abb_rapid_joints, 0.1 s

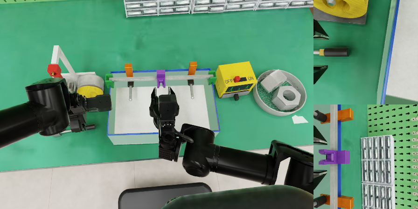R joints -32 -20 77 -93 -52 -4 -71, 516 1 165, 96 -3 -29, -4 -100 -3, 42. L joints -86 47 -123 -93 31 41 -38, 465 304 68, 6 2 -100, -99 -9 -6, 42. Camera 151 58 862, 41 -4 -91, -10 -99 0
T_ROB_R: MoveAbsJ [-32.0,-20.1,77.5,-92.6,-52.4,-4.0,-70.5], vmax, fine, tool0;
T_ROB_R: g_MoveTo 42.1;
T_ROB_L: MoveAbsJ [-85.9,47.4,-123.1,-92.9,31.5,41.4,-37.5], vmax, fine, tool0;
T_ROB_L: g_MoveTo 42.4;

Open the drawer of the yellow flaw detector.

T_ROB_R: MoveAbsJ [-30.7,-27.4,77.8,-100.8,-52.5,-4.9,-70.6], vmax, fine, tool0;
T_ROB_R: g_MoveTo 34.4;
T_ROB_L: g_MoveTo 43.8;
